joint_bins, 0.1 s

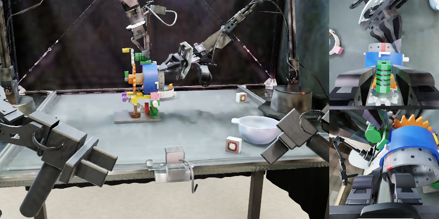R joints -29 9 36 -78 -59 -76, 44 -16 175, -51 83 -24, 55 9 -83, 3. L joints 10 1 2 -5 66 9, 66 37 223, 0 -38 -93, -100 -4 1, 24. Camera -1022 106 369, 95 -11 -30, -12 -99 0

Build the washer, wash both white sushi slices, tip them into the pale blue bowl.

128 128 128 128 128 128 0 128 129 127 128 128 128 0
